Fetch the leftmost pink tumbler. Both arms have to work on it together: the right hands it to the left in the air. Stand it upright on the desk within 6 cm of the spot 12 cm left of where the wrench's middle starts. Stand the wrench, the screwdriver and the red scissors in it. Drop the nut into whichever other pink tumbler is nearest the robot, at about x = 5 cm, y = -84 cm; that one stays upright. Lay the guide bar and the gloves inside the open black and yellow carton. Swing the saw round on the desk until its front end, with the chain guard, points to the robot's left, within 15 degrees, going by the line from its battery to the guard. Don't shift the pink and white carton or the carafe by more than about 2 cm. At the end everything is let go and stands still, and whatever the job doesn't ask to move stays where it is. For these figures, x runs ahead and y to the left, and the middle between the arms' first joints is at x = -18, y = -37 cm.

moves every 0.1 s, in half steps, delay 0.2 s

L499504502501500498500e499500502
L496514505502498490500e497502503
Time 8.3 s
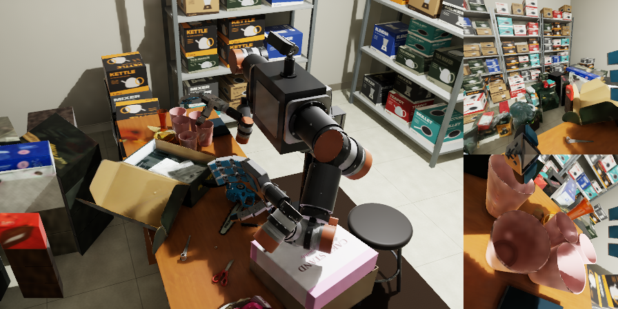C535 R454786748450584480536500407142e522787786 L498731514412535468457468584144e555750501

L494530511501494479500e495504507
L491542518501492473500e491506512
L492552523502490465500e490508516
L494560528502488458500e487508519
L498564533500486453500e485510522
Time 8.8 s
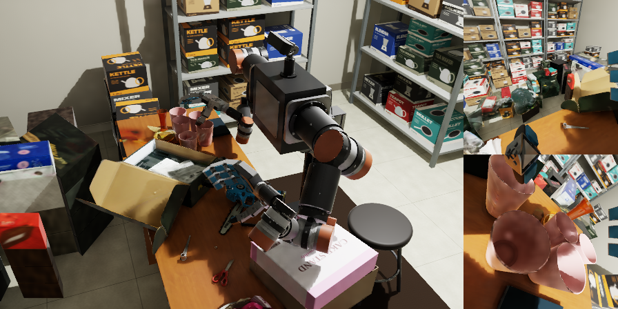C535 R454786748450584480536500407142e522787786 L497739517422551464447476581144e553751503

L503568539500484449500e485510524
L506568543498480448500e486512527
L511568545494476447500e485512529
L514564548492474446500e484510532
L515556552491472448500e484510532
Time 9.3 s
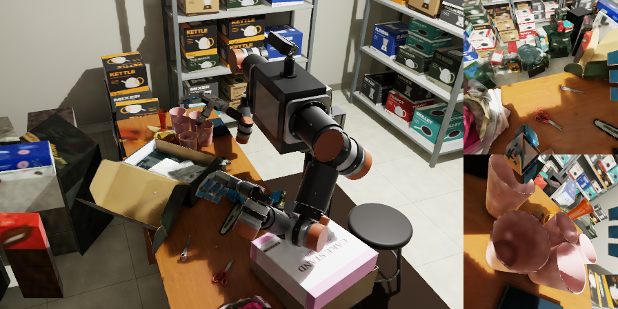C535 R454786748450584480536500407142e522787786 L498758527464581453428508569144e549754510

L517550553490470452500e484508532
L516546555486468457500e485510535
L515540557485466460500e485508535
L514536556483464464500e485508535
L509532557482464472500e488506534
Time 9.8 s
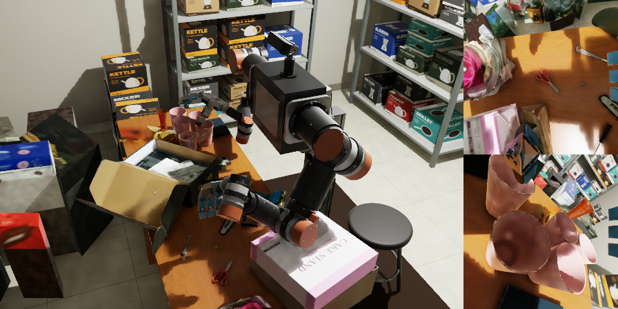C535 R454786748450584480536500407142e522787786 L503773542522579443424550542144e545757519

L505528555482466479500e488506532
L504526553483466483500e489504530
L500522551485466488500e492504529
L495520547486470493500e490502526
L493518542487472495500e492500523
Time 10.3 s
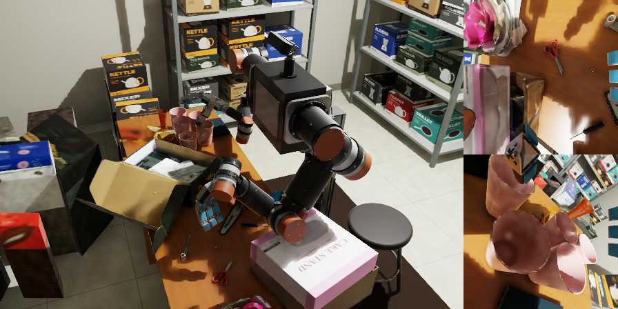C535 R454786748450584480536500407142e522787786 L505781558560561448431572505144e542759528

L493514538490476498500e494500521
L493512531491480501500e496502518
L493508525493484502500e497500514
L494506517497490503500e497500509
L497504509e501502504
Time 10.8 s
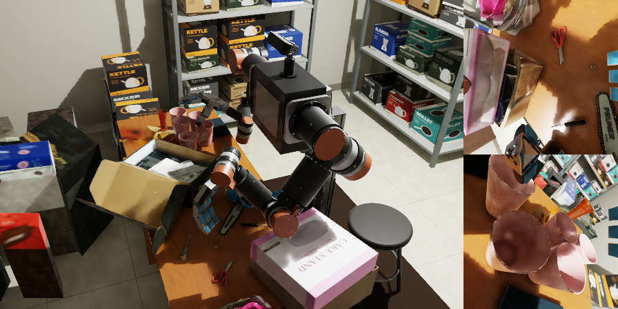C535 R454786748450584480536500407142e522787786 L503785568573554459435573480144e540759534

Le499500502
hold
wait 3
L483480505485532501500
L466460511470566502500
L462450518470572502500e448434560
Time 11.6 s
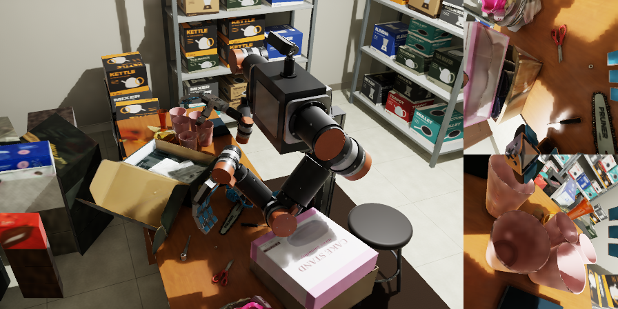C535 R454786748450584480536500407142e522787786 L502785570571554455433572479144e539758536

L462452516470572502500e460440558
L462452518470572502500
L463452514470572502500
L464454517470572502500
L464456517470572502500
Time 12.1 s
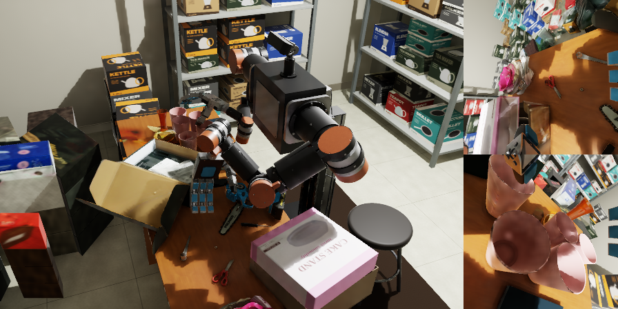C535 R454786748450584480536500407142e522787786 L491772573519532407428569509144e528741549

L466462517470572502500
L469466521470572502500
L470474523470572500500
L470482525470572500500e500498511
L473490528470572500500e502506507
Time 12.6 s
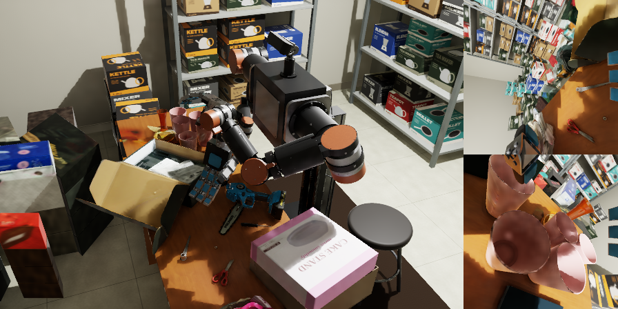C535 R454786748450584480536500407142e522787786 L481762578449504414445575536144e525731556

L477498534470572500500
L478508537468572499500
L477516539469572497500
L479528546469572497500
L482538549469570497500e507520488
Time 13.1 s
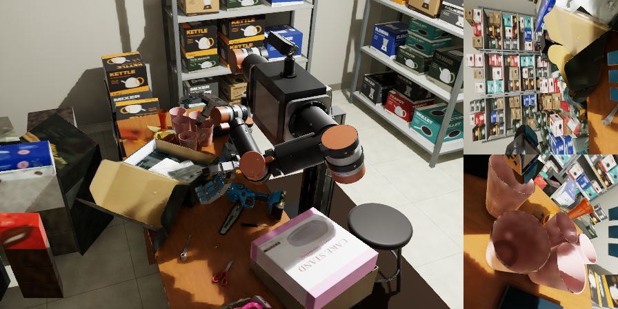C535 R454786748450584480536500407142e522787786 L473761588405487473476588541144e525731555

L487548553470570495500e508528490
L492556557469570493500
L502556548463568491500
L507552539461566490500e503506497
L517546530457562489500e502508501
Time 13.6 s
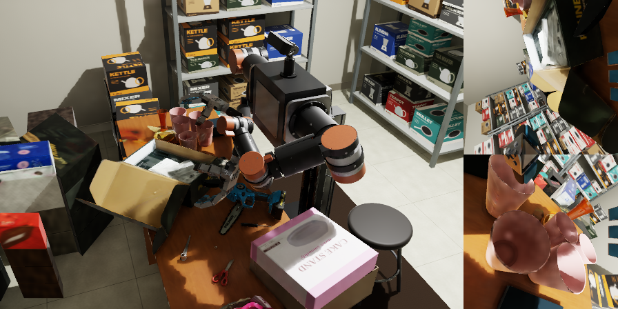C535 R454786748450584480536500407142e522787786 L469774603412495547504598518144e526733551

L528544523455560488500
L534536512454562487500
L539532504453560489500
L546526498455562490500e499490491
L551522489455564488500e501496485
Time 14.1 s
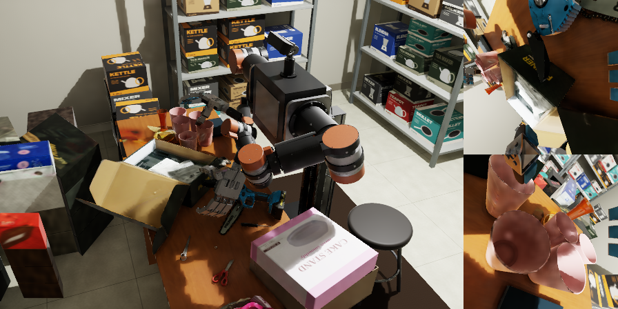C535 R454786748450584480536500407142e522787786 L476786610458535584513594468144e525729550

L557520485460562487500
L561516480459564489500
L561514478464568489500
L562514476469570486500e509510452
L562514476473570486500e514512443
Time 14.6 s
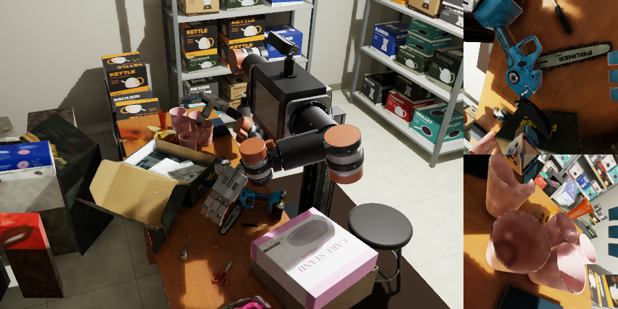C535 R454786748450584480536500407142e522787786 L493792607518570569488571431144e525724545

L561514478478572484500
L559516477482572480500
L558516474484570479500e521508444
L546522489489552483500e517526466
L535532504496534488500
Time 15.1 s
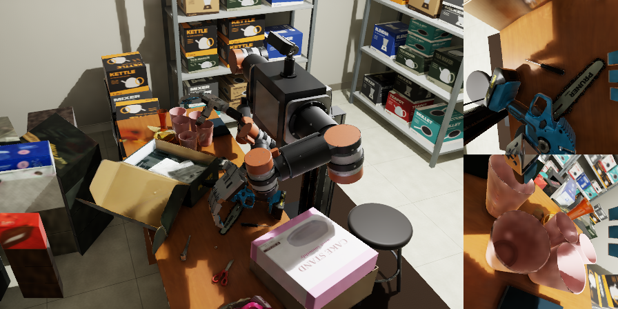C535 R454786748450584480536500407142e522787786 L511797601565574518448560439144e529725531

L521520506498518493500
L504504499
Le503510497
Le503510497
hold
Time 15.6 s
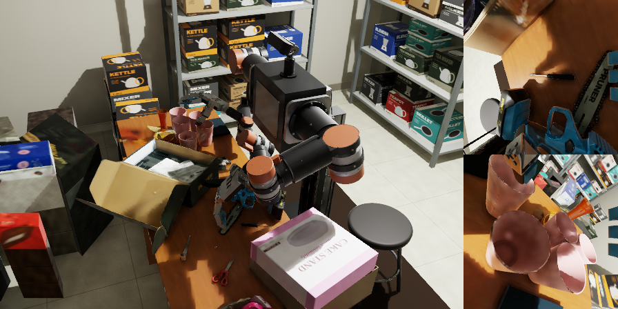C535 R454786748450584480536500407142e522787786 L517801600572570499440562449144e531729527

hold
hold
hold
L500502500
L500504500
L500506500e510534495
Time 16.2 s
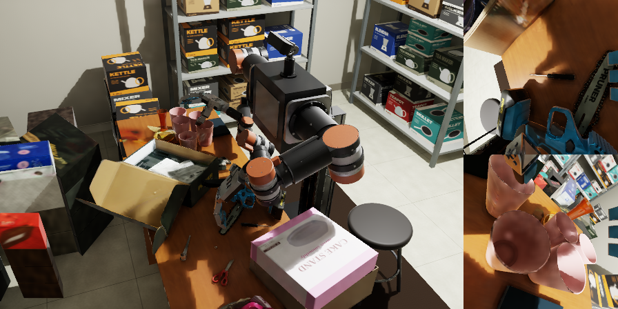C535 R454786748450584480536500407142e522787786 L517801600572569499440562449144e531730527

L500506500503498499500e515542495
L503506503
L502504501
L500504500
L500504500e508524501
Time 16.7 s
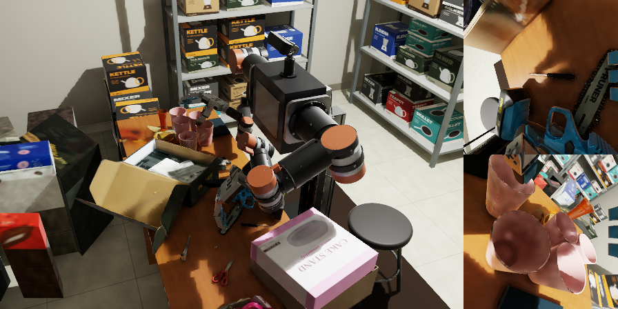C535 R454786748450584480536500407142e522787786 L517803600572569501441563450144e533736527

L500504500e510528502
L501506503
L502506501
L500504500
L500504500
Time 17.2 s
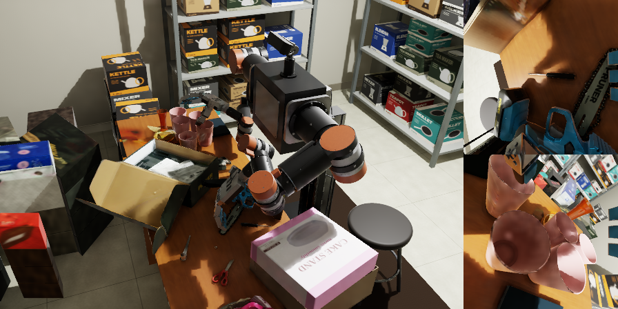C535 R454786748450584480536500407142e522787786 L518804601572569501441563450144e534739527

hold
Le504512499
Le504512499
hold
hold
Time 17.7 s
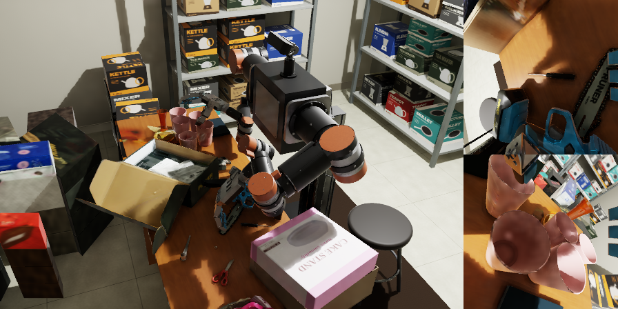C535 R454786748450584480536500407142e522787786 L517804601572569500440563450144e535740527

hold
L500502500
L500504500
hold
hold
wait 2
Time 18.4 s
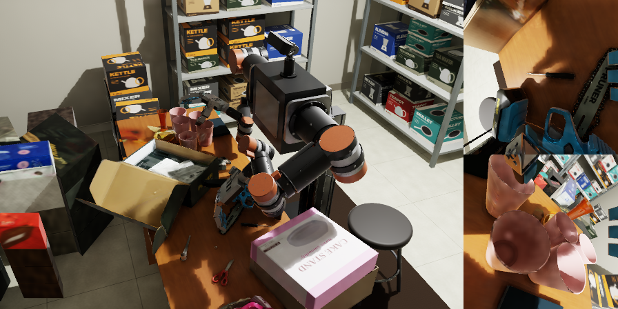C535 R454786748450584480536500407142e522787786 L517805601572569501440562450143e535741527

hold
L501504498
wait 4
L502502501
L502504501
L503504499
L503504499
L503504499
L503504499
L502504501
L502504501
L503504499
L503504499
L503504499
L503504499
L503504499
L503504499
L503504499
L497504490500504500500
L492504482
L492504480499504502500
L492502480
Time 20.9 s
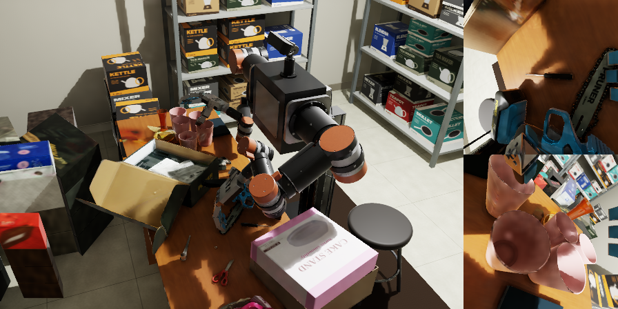C535 R454786748450584480536500407142e522787786 L516805600572570500439563451142e536741525

L500500500500500500500
L500500500500500500500
L496502492
L499502496
hold
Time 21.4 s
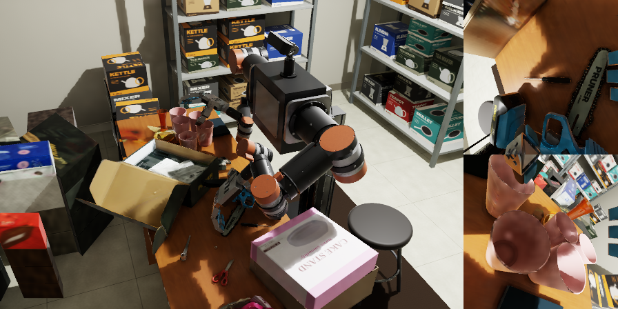C535 R454786748450584480536500407142e522787786 L515805598571570499438562452143e536740523

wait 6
L465472496496492499500
L433444492492484497500
L400462489490478498500
L378488485488472498500
L388496461493466502500e490514533
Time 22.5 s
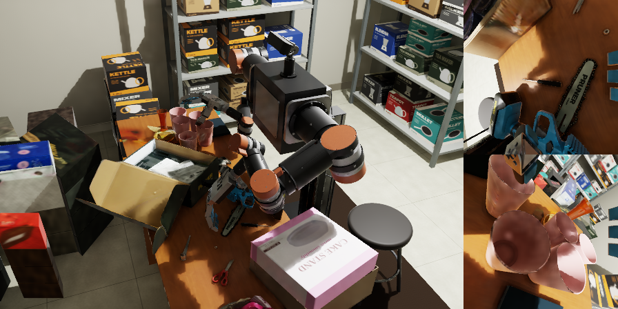C535 R454786748450584480536500407142e522787786 L505799596572569502444561444143e533736526

L401500438495462507500e503524510
L428502412500458513500
L447498389504458518500
L446494397503464516500
L438492413500466511500e512518483
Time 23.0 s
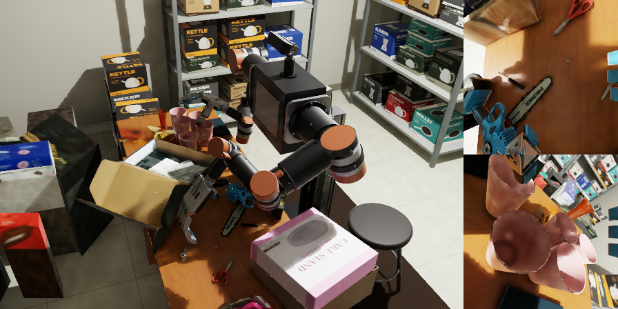C535 R454786748450584480536500407142e522787786 L478798579563574524463555425143e532737529

L452502440500474506500e508528501
L471516464502482505500
L485510482501492503500
L499504496
hold
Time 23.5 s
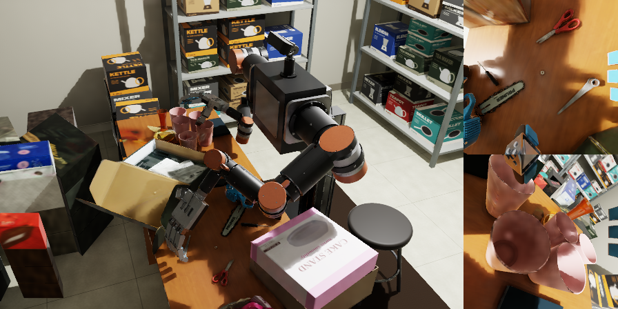C535 R454786748450584480536500407142e522787786 L466798561548579538478553418143e536740523

hold
L499510496
L500522494
L503526492
L503520492
L506520502e507528509
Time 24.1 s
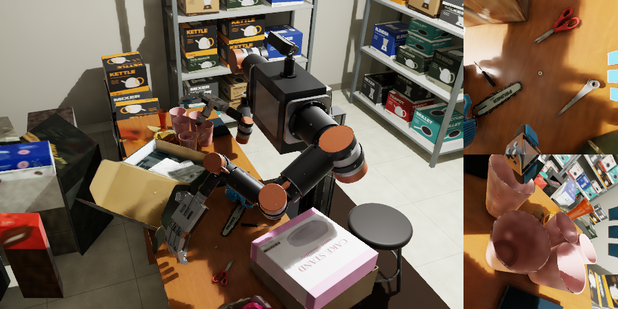C535 R454786748450584480536500407142e522787786 L466801560548579538478553418143e537742523

L509522510500496500500e507532515
L509522512
L512508515501496498500
L517500519501494498500
L515498518501496498500
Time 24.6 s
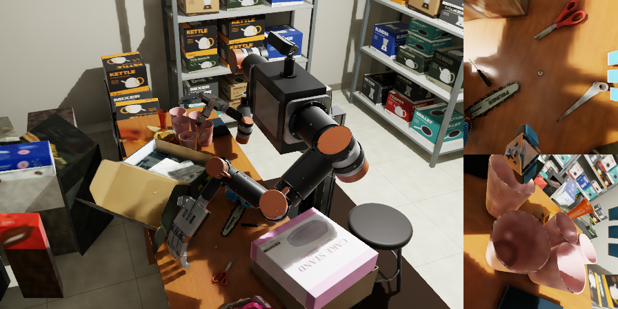C535 R454786748450584480536500407142e522787786 L468807561548579539480553418143e538747525

L513498517503496499500
L510498519503496499500
L511498517501496496500
L510498514501496498500
L509498512503496499500e502512511
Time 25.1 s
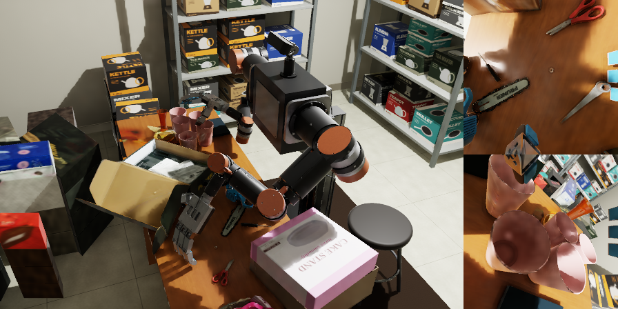C535 R454786748450584480536500407142e522787786 L471806566547577543485555418143e538748527

L509498512e502512511
L508500514503496499500
L507500511
L505498508
L504498508500498500500
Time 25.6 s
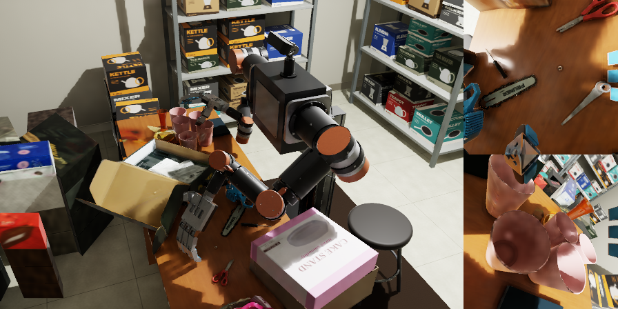C535 R454786748450584480536500407142e522787786 L474806569547576546489556418143e537749530

L504500506
L504500506
L504500506501498498500
L502500505
L502500505
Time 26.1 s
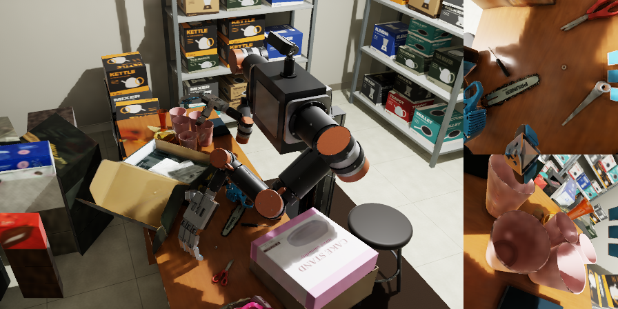C535 R454786748450584480536500407142e522787786 L475805571546575547490557418143e537750531

L502500505
L502500505500498500500
L502500505
L503500503
L503498503500498500500
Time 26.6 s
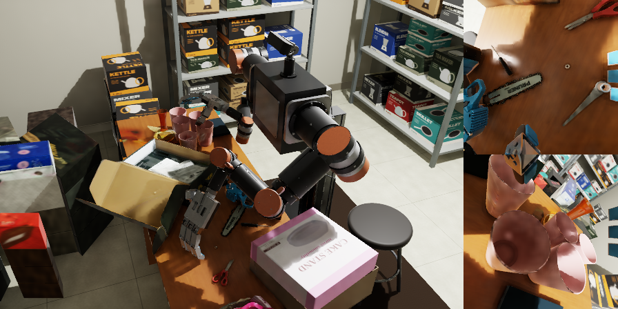C535 R454786748450584480536500407142e522787786 L476805572546575548492557418143e536750532

L502500505
L502500505
L503500503501498498500
L501500503
L501498504
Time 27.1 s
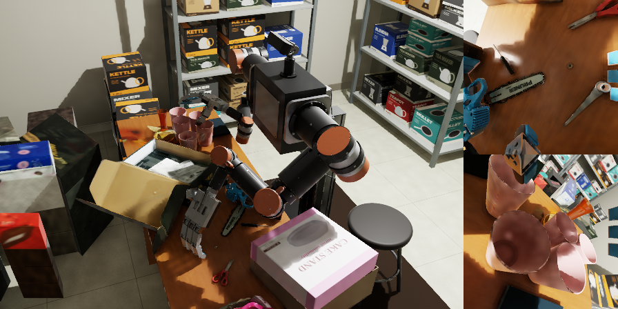C535 R454786748450584480536500407142e522787786 L476805573546575548493557418143e536750533

L502498505
hold
hold
hold
hold
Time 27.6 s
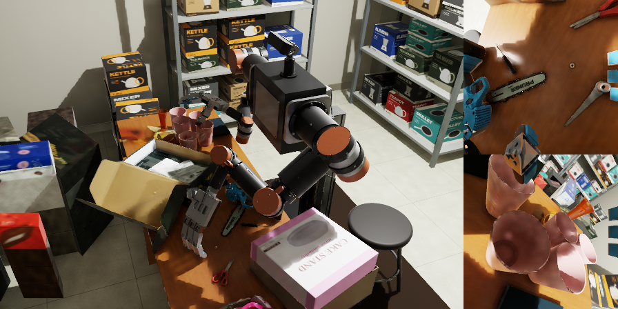C535 R454786748450584480536500407142e522787786 L477805574546574549494557418143e536750533

L517470476504500495500
L534440455505502491500
L559458438505502487500
L584488428506502483500
L590494422507500481500
L592492423506498479500
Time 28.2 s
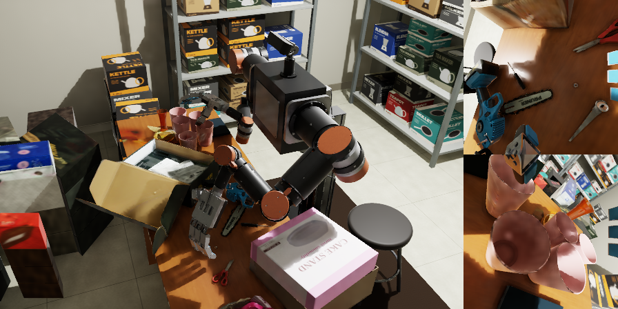C535 R454786748450584480536500407142e522787786 L488797564553568551498561421144e540746522

L582490434505500481500e549466424
L571490439506502483500e549458431
L553504455504502489500
L532518471500500494500
L517512487
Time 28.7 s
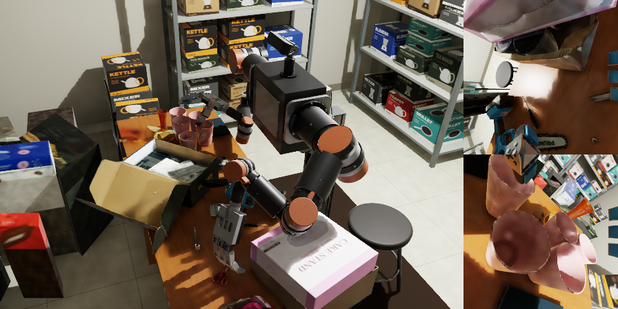C535 R454786748450584480536500407142e522787786 L510795547565554554508565425144e552740502

L503504497
hold
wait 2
L504506501
L505514504
L503512503
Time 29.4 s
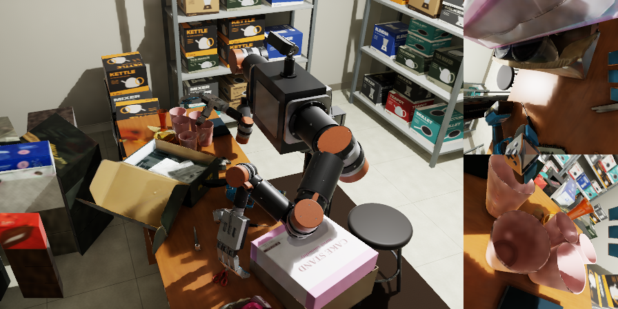C535 R454786748450584480536500407142e522787786 L513797544566553553509565425144e556741500

L502508501
L500504500e500488494
Le499486496
hold
hold
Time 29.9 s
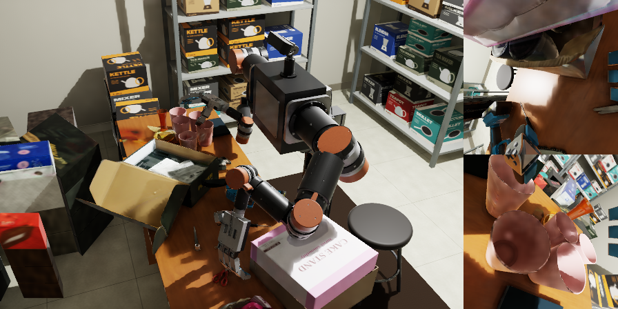C535 R454786748450584480536500407142e522787786 L514800545566553554509565425144e556741499

hold
hold
hold
L500502500
L500504500
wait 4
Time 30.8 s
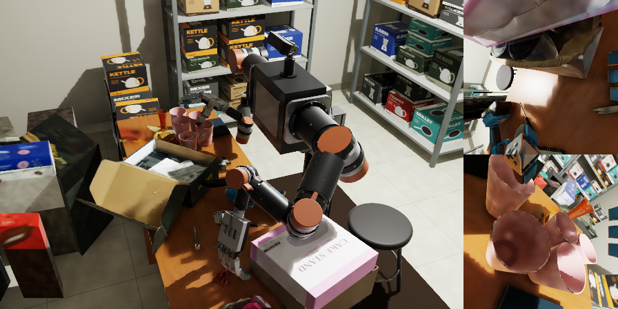C535 R454786748450584480536500407142e522787786 L514800544566553553509565425144e556740499

L500502500
L500504500
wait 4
L500502500
L500504500
hold
hold
hold
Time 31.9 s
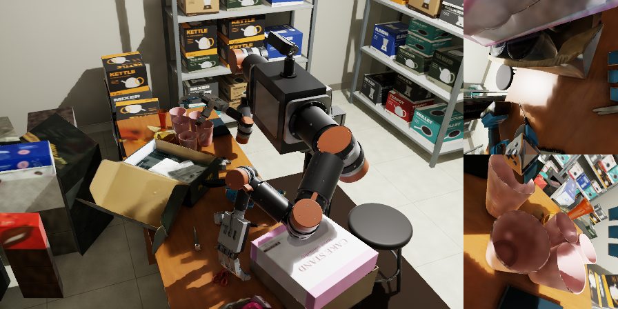C535 R454786748450584480536500407142e522787786 L514801544566553553509565425144e556741499

hold
L500504500
L500504500
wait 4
L500504500
L500504500
hold
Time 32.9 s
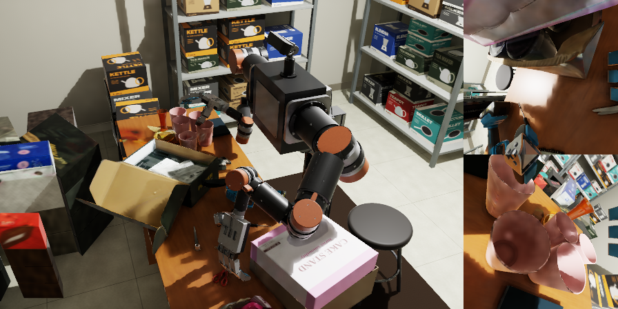C535 R454786748450584480536500407142e522787786 L514802544566553553509565425144e557741499

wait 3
L500504500
L500506500
L502502501
hold
hold
